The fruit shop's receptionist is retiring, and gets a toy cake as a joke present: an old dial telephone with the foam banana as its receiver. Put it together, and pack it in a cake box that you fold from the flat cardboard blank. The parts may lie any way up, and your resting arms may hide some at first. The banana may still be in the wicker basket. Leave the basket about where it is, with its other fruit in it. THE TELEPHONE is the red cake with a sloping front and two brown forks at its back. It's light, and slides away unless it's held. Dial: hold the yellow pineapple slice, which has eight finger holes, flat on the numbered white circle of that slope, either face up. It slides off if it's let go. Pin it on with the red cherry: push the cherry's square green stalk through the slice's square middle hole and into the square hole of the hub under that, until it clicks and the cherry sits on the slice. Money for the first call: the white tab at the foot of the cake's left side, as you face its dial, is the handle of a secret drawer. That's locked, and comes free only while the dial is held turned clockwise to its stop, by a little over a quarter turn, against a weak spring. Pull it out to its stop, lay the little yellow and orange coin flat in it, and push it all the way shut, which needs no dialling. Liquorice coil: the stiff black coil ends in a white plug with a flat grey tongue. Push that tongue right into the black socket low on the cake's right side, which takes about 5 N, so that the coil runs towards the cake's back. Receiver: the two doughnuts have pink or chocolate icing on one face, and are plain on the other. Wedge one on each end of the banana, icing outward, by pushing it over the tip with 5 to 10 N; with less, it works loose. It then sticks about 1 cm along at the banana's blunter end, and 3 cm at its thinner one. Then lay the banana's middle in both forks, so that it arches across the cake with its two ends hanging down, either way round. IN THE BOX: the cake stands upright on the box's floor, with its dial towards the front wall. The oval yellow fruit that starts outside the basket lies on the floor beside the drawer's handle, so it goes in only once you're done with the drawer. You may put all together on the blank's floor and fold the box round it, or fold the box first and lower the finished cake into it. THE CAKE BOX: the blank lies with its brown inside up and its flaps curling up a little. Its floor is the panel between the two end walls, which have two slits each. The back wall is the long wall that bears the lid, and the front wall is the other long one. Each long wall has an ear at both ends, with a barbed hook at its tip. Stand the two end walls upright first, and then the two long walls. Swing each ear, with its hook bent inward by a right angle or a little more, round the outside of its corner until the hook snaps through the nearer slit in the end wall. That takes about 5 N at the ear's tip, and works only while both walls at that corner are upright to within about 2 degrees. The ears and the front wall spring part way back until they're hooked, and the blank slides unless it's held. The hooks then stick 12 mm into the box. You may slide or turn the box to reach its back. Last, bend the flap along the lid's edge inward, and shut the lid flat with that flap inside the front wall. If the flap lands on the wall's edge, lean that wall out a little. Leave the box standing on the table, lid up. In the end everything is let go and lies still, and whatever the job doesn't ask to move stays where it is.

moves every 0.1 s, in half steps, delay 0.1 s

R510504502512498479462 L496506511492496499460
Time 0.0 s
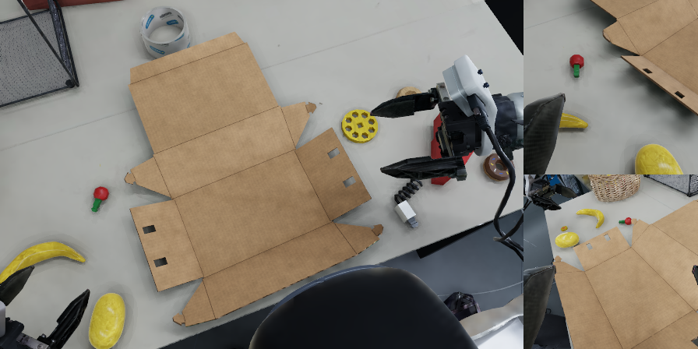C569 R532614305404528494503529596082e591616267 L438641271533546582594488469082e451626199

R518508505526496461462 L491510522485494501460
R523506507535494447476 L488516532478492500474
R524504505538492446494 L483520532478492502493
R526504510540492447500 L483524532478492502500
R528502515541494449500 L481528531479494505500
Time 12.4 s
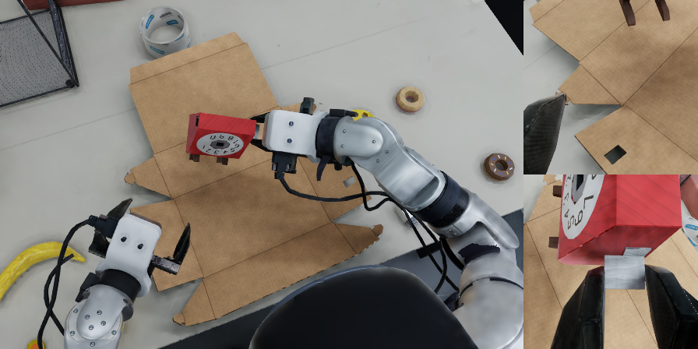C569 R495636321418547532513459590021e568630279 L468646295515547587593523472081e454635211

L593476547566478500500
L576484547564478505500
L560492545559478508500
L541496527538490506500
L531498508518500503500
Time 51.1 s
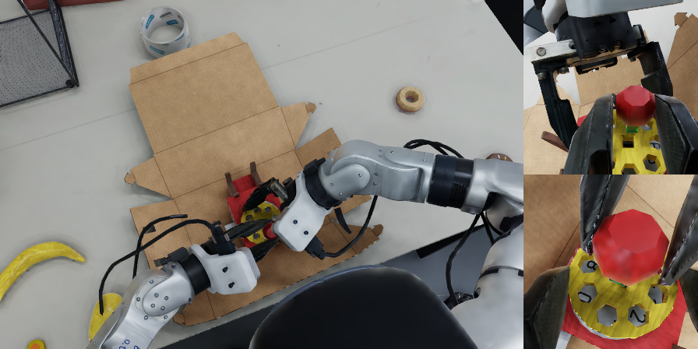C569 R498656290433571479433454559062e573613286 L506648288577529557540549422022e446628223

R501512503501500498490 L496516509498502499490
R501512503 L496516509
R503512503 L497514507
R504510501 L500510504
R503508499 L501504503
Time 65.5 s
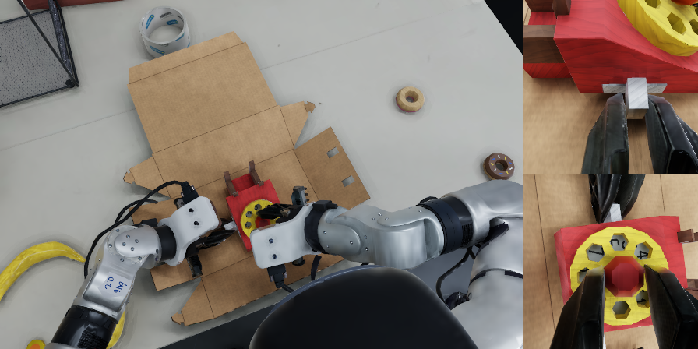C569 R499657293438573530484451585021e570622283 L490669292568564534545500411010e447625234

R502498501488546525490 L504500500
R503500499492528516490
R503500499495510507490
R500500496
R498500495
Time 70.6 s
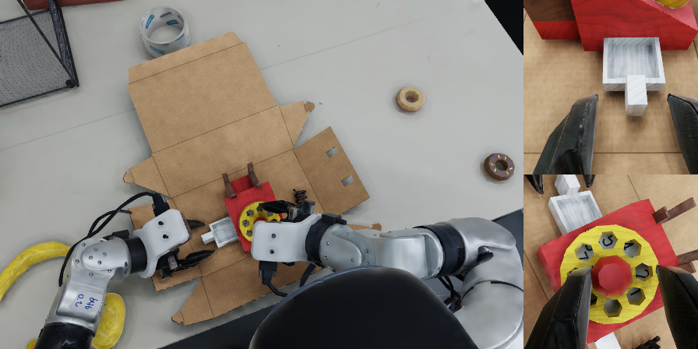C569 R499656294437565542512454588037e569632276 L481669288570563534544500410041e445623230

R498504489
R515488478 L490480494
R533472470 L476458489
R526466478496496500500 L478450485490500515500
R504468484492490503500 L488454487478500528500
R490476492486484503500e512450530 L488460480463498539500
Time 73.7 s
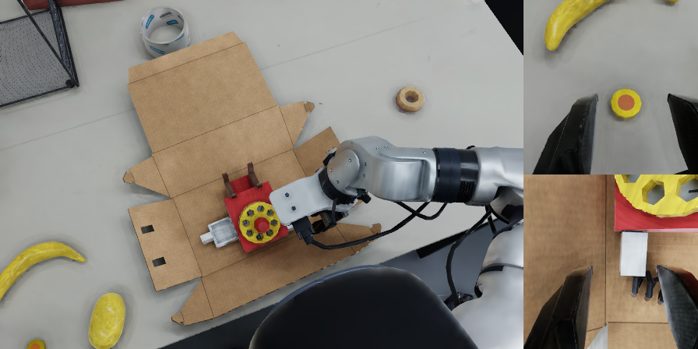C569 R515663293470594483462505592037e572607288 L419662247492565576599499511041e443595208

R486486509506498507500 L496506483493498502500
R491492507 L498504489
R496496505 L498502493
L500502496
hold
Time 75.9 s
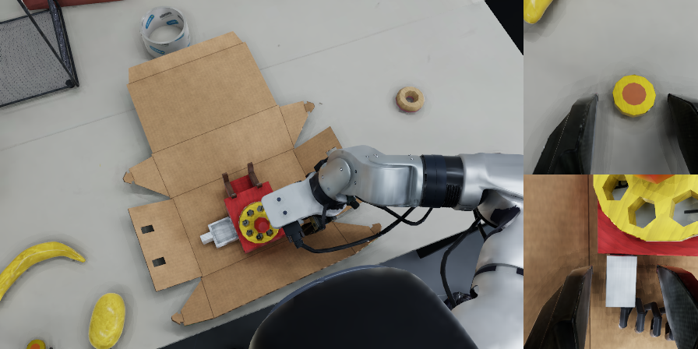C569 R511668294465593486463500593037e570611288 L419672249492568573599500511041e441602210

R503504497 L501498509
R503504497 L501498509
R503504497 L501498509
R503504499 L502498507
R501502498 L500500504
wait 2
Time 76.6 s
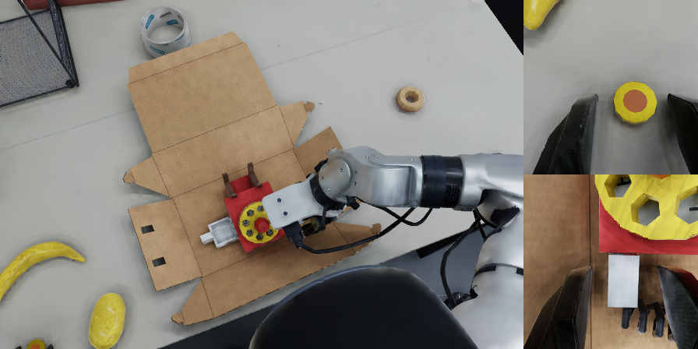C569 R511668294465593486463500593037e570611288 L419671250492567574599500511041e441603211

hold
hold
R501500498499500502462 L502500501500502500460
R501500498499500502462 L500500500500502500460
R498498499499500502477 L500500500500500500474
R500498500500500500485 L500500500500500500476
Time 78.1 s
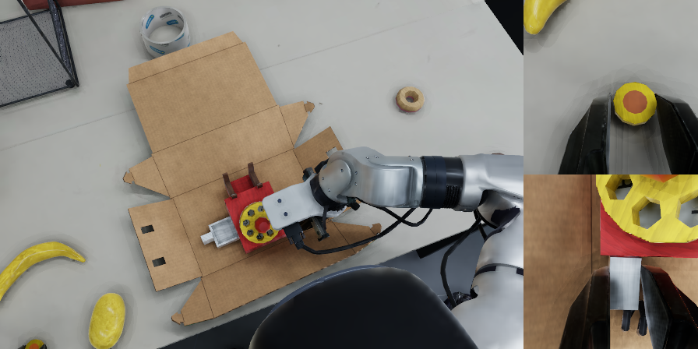C569 R511668294465593486463500593016e570611288 L418669250492567574599500511025e441601210

L584444532509534487490
L616454545509544488490
L623460547504544495490
L629470550501544503490
L633476551499548508490
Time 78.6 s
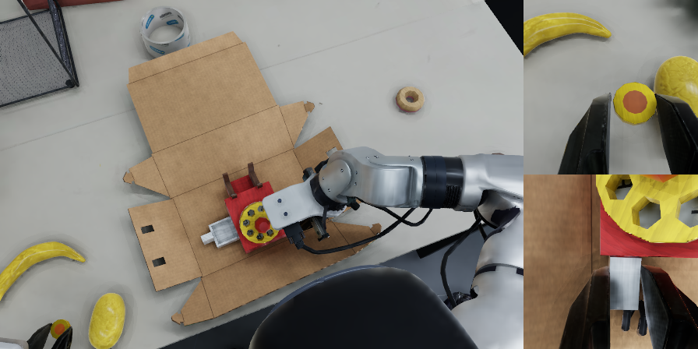C569 R511668294465593486463500593016e570611288 L435657257511563577599496489025e444590208

L634484554499552515490
L632486557499556519490
L629494560500558522490
L624500563501560524490
L617508569501560520490
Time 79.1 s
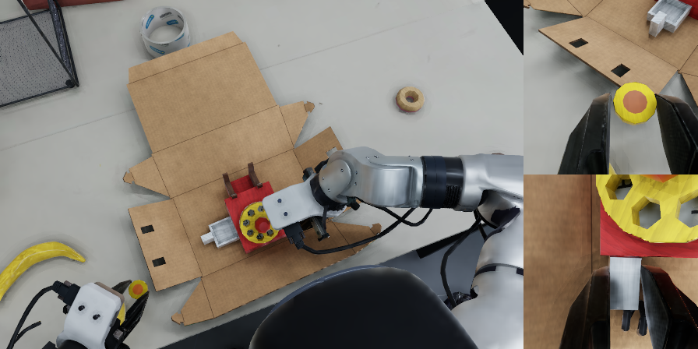C569 R511668294465593486463500593016e570611288 L462654270532566568588506453025e445589209

L606514575502560518490
L588522577499558508490
L571526577495556502490e494600599
L543528566491548496490e509590589
L523520558490542492490
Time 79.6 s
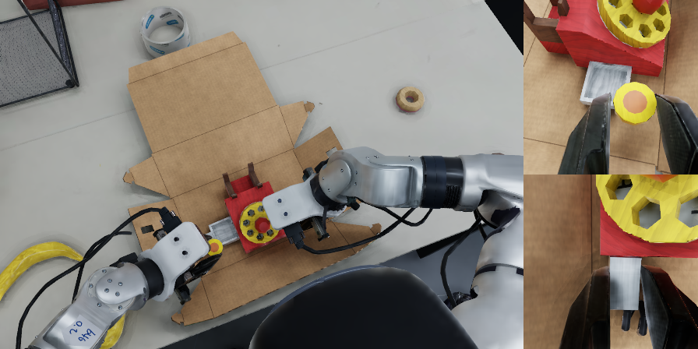C569 R511668294465593486463500593016e570611288 L486661284559569543556504417025e440605226

L498502544499524497490
L495494524503512499490
L496486511506504502490
L504484512508504501490
L506482511508504501490
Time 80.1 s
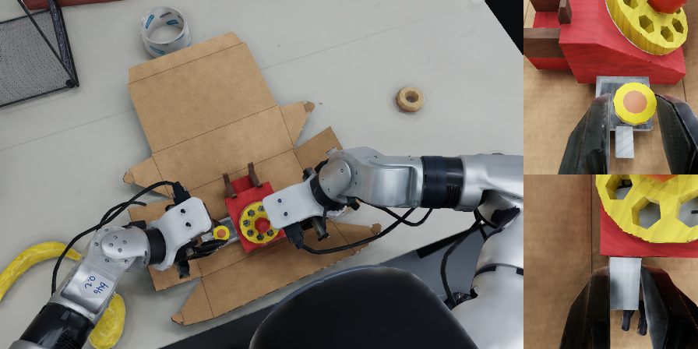C569 R511668294465593486463500593016e570611288 L487664289565569531545498411025e442614234

L506484511509502499490
L507484509507502498490
L506490507
L503496503
hold
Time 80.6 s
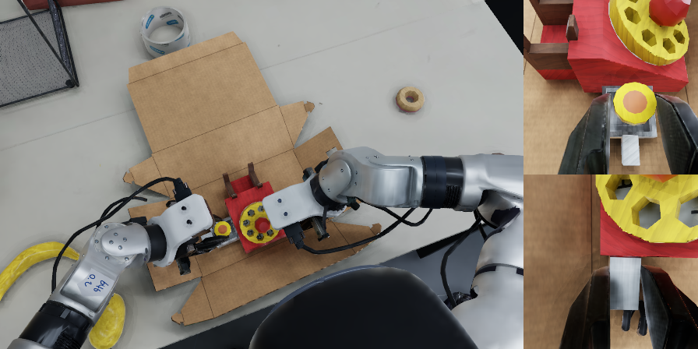C569 R511668294465593486463500593016e570611288 L488663290566568532544501410025e442614235

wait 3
L500506500
L499512502501500503490
L499514502
L498520499
L499524497497500503490
L500524496
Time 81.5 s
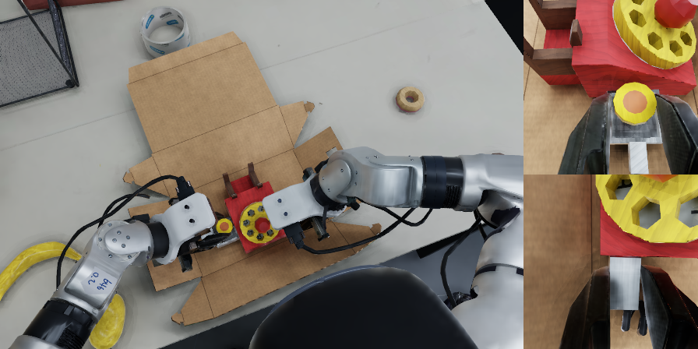C569 R511668294465593486463500593016e570611288 L488664292565568533543503410025e443614235

L498518495
L498512495
L498510493
L500508494
L500508494
L498508493
L500506496
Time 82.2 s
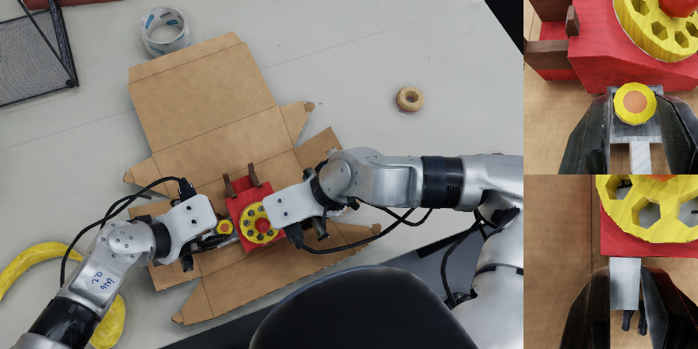C569 R511668294465593486463500593016e570611288 L488665291565569533543503410025e443615236

L500504496
hold
hold
hold
hold
L500500500502500501532
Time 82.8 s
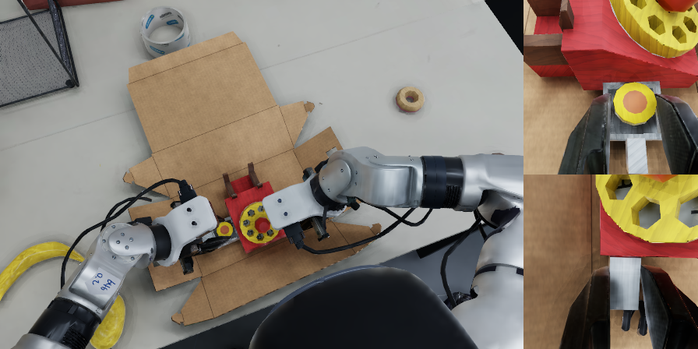C569 R511668294465593486463500593016e570611288 L488666291565569532543502410025e443615236

L500500500502500501532
L500500500500500500525
L500500500500500500506
hold
hold
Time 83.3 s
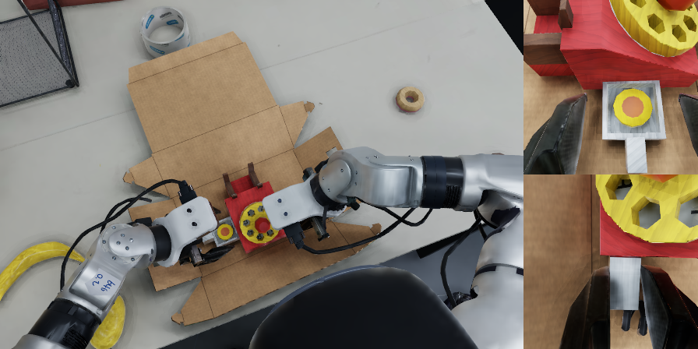C569 R511668294465593486463500593016e570611288 L488666291564569532543503410055e443615235

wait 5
L487500495
L478502491501500498500
L472502489
L481500495
L484498498502500494500
L485500499503498493500
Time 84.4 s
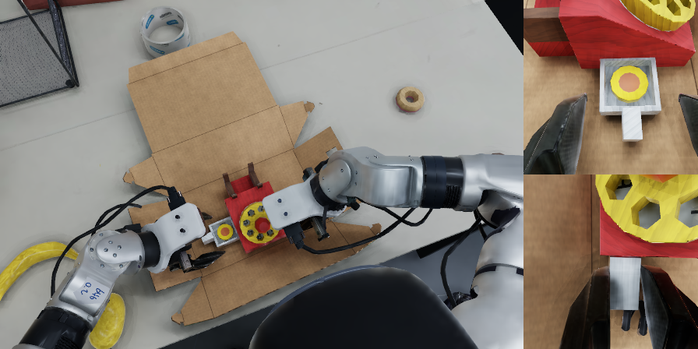C569 R511668294465593486463500593016e570611288 L484667289565569532543502410055e443615233

L483504500503498493500
L484502498505498493500
L483502500503498493500
L485500499503498493500
L489498502502498494500
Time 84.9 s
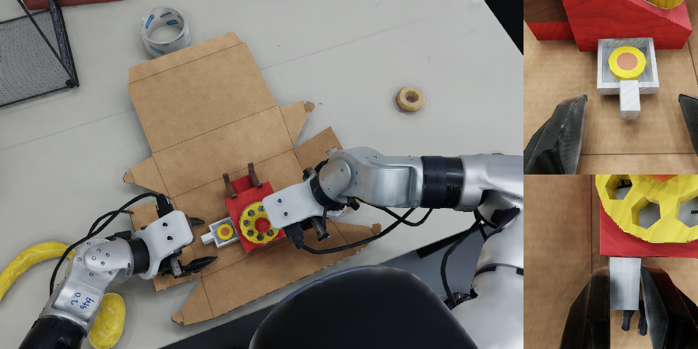C569 R511668294465593486463500593016e570611288 L481669287568565533543501410055e443617232

L497496503
L499496504
L499496504
L499496504
L499496504
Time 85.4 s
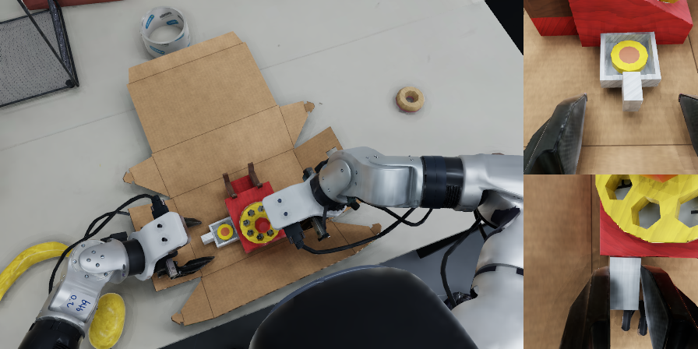C569 R511668294465593486463500593016e570611288 L480668287569564534543501410055e443617232

L501496503
hold
hold
hold
L500500500500500500468
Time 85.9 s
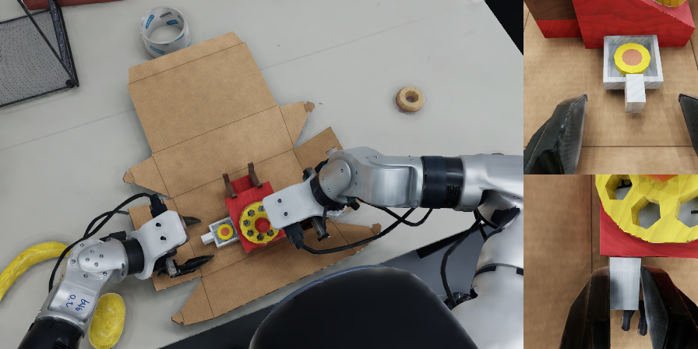C569 R511668294465593486463500593016e570611288 L480668288569564534544501410055e443617232

L500500500500500500468
L500500500500500500481
hold
hold
hold
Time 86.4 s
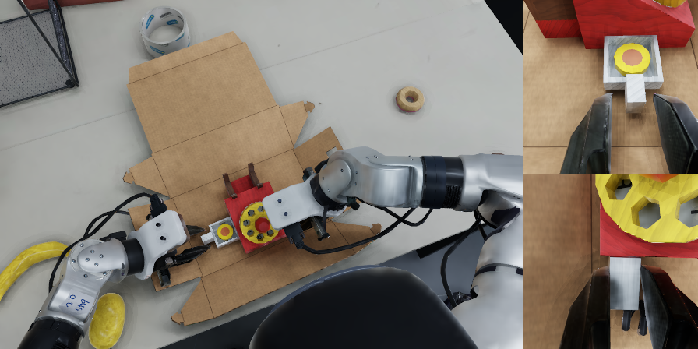C569 R511668294465593486463500593016e570611288 L480668288569564534544501410023e443617232

hold
L513502505
L526502510
L535502514500498500500
L540500518
L543500517
L538502513
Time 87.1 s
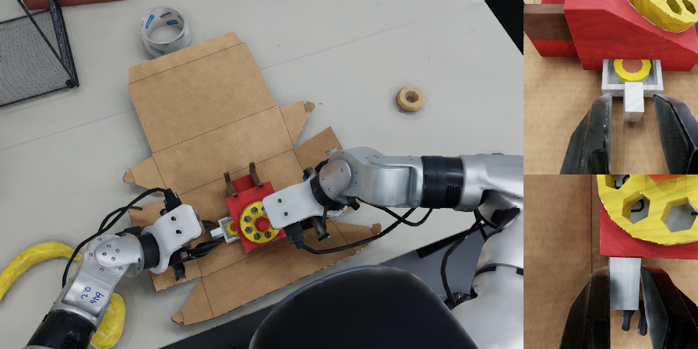C569 R512668294465593486463500593016e570611288 L486668290569563535545501411023e444618234

L525502507
R496498499 L521500506500502500500
R493498495499498502490 L519498505
R493496495 L518498505502504501500
R493496495 L516498502
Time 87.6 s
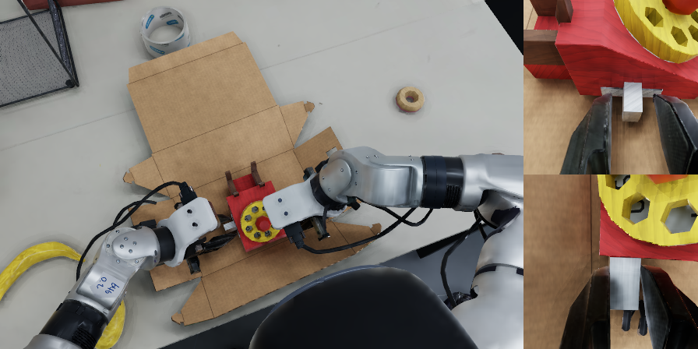C569 R512668294465593486463501593016e570611288 L490668292569563535545501411023e445619236

R491496495 L515498499
R493498495 L510498497
R494498498 L504500495
R496498499 L498500493
R498500499500498500490 L492500493500502500500
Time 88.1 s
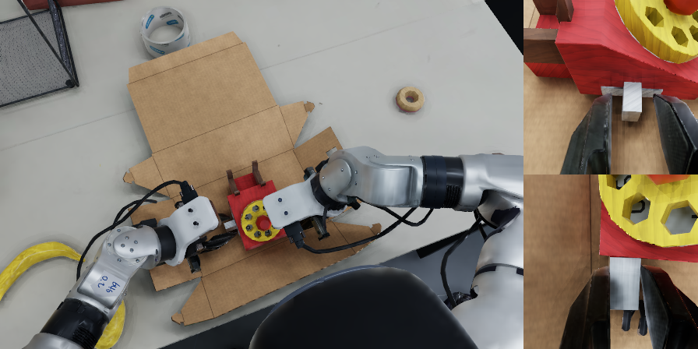C569 R512668294465593486463501593016e570611288 L490668293569563536545501411023e445619236

L492502493
L493502495
L497502497
L497502497
L496502499
L496502499
L496502499
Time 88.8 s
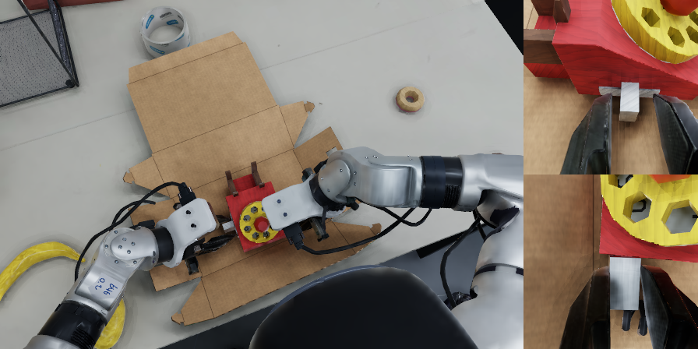C569 R511668293465593485462501593016e570611288 L490668292569563535544501410023e444619236

L496502499
L496502499
hold
hold
hold
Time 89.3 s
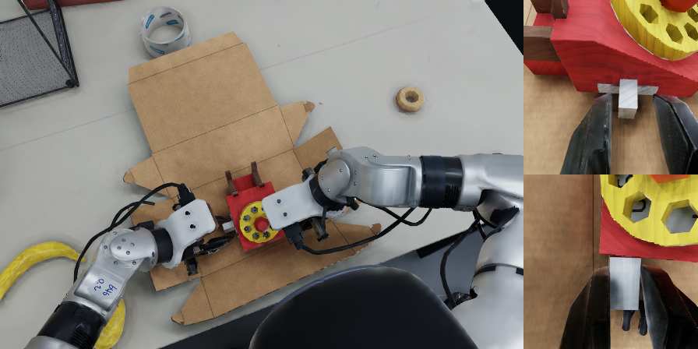C569 R511668293465593485462501593016e570611288 L490668292569563535544501410023e444619235

hold
L491486496500500500540
L484474492500500500540
L483462489501500498526
L486454492501502496507
L485448490483496506500
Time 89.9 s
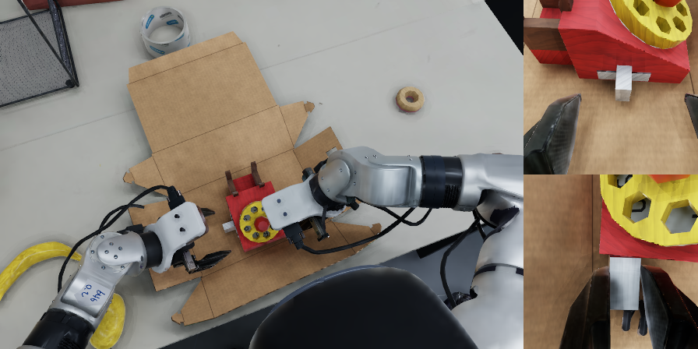C569 R511668294465593485462501593016e570611288 L486665289568564535545500411062e443615233

L480444484461490517500
L473428464446484522500
L465422446439482519500
L453428422447480514500
L447440409456478509500
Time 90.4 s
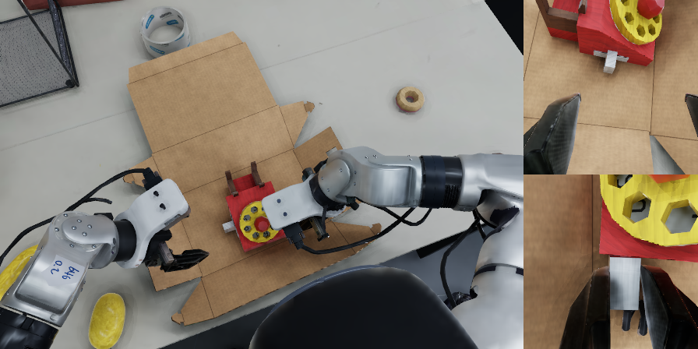C569 R511668294465593485462501593016e570611288 L478649283556581520554483418062e441601230

L439476403480476503500
L438502410498478499500
L443522426516482498500
L450526446525484497500
L447530458531480497500
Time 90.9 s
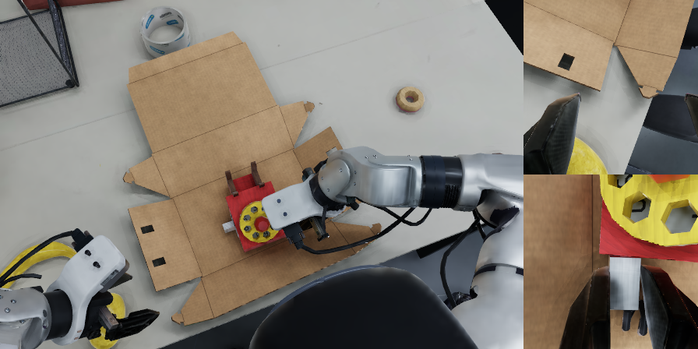C569 R511668294465593485462501593016e570611288 L462647262548585522570477433062e443590211

L440532460533476498500
L428532464536466501500
L422530463536460501500
L429528473537450504500
L438528483536444505500
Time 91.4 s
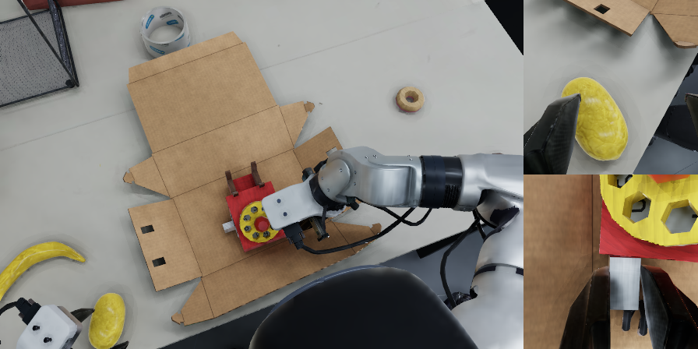C569 R511668294465593485462501593016e570611288 L450654255541575553584492446062e447586205

L461518489524460505500
L478510491509480504500
L487506491499492504500
L492508488496496500500
L494508489
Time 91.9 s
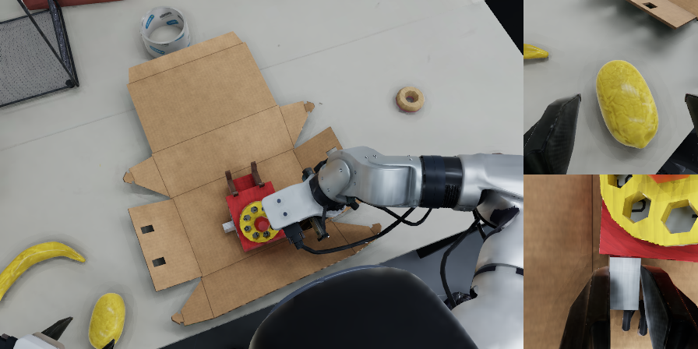C569 R511668294465593485462501593016e570611288 L444656255528566570593501462062e445588206

L494508489
L497506492
L498504495
L499502497
hold
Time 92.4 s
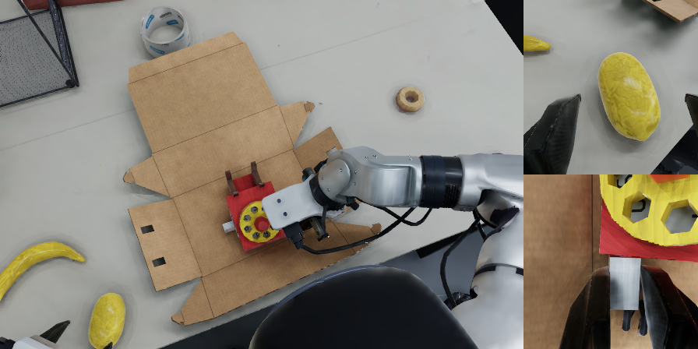C569 R511668294465593485462501593016e570611288 L443657254527567569593500464062e445589206

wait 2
L505518508500502500519
L508532518500504500519
L506532517499504502510
L503526514
L504522512
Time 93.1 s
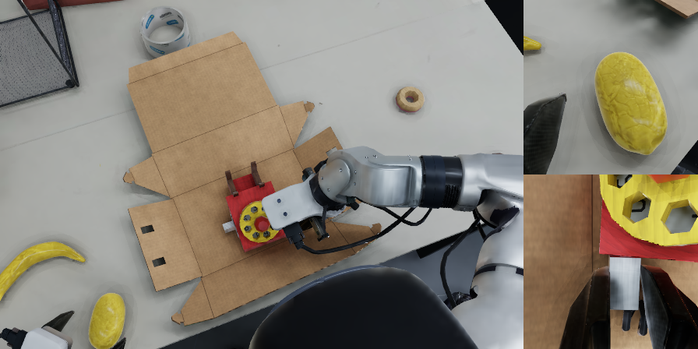C569 R511668294465593485462501593016e570611288 L445661257528567569593499463080e443592208

L506520513
L503514508
L504512506
L503512508
L505512508
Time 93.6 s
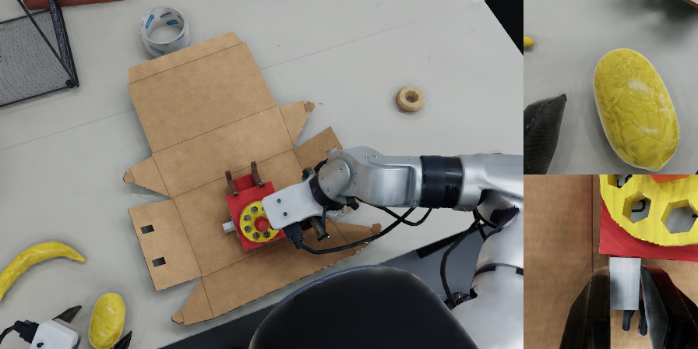C569 R511668294465593485462501593016e570611288 L445665259528567569593499463080e442595210

L503514508
L503512508
L502508505
hold
hold
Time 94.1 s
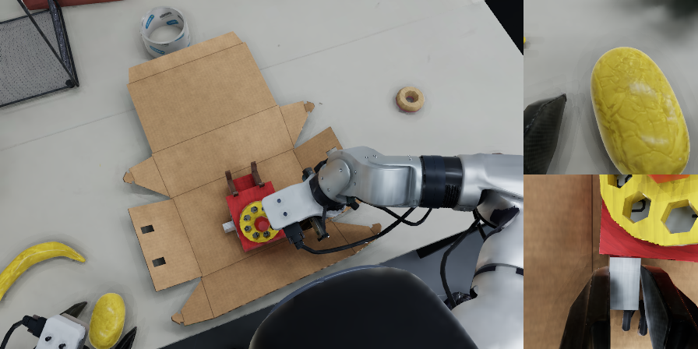C569 R511668294465593485462501593016e570611288 L446668260527567569593500463080e441597211

hold
hold
L502500501500502500460
L501498503500502500460
L501498503502502501460
L501498503502500501460
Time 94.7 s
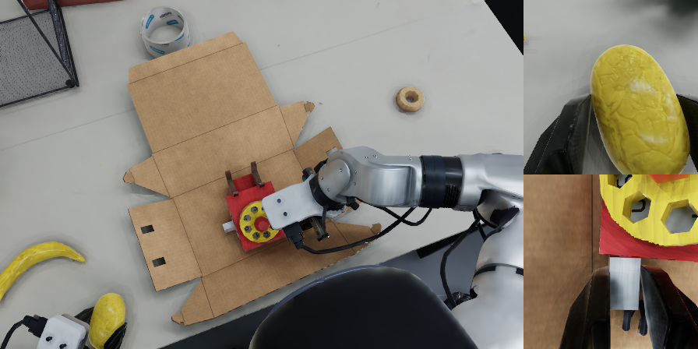C569 R511668294465593485462501593016e570611288 L446668260528568568593500463044e441597212

L499498502502500501460
L499498502500500500460
L499498502500500500460
hold
hold
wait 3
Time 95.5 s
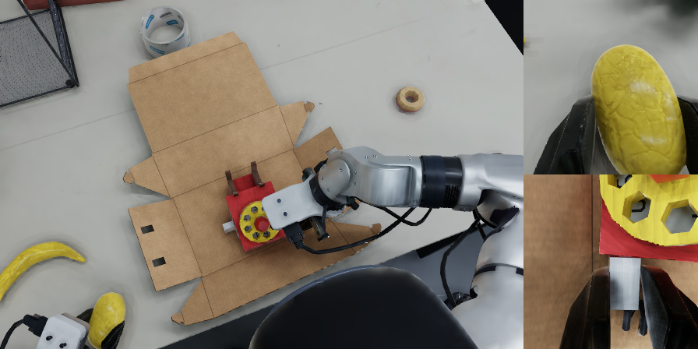C569 R511668294465593485462501593016e570611288 L446668260527568568593500463040e442596211

hold
L500478500
L503456499
L536432523511500498490
L573424545520500497490
L596424567526498493490
L599428577527496491490
